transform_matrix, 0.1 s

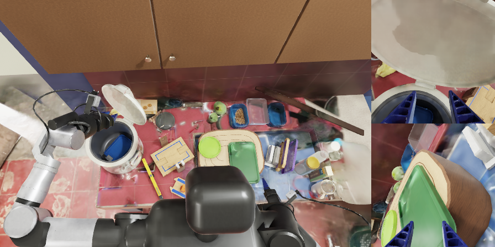R 205 -346 116, 92 2 -38, -33 -47 -82, 34. L 482 349 393, 66 -34 -66, -36 -92 12, 39. Camera 8 49 1307, 41 -2 -91, -5 -100 -1
right matrix: 0.199 -0.329 0.923 0.205 -0.882 -0.471 0.023 -0.346 0.427 -0.819 -0.384 0.116; gripper: 0.034
left matrix: 0.653 -0.362 0.665 0.482 -0.163 -0.925 -0.344 0.349 0.739 0.117 -0.663 0.393; gripper: 0.039

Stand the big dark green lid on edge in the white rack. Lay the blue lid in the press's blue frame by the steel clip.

right matrix: 0.156 -0.293 0.943 0.197 -0.921 -0.387 0.032 -0.336 0.356 -0.874 -0.330 0.107
left matrix: 0.723 -0.343 0.599 0.459 -0.192 -0.933 -0.303 0.361 0.663 0.104 -0.741 0.368; gripper: 0.040
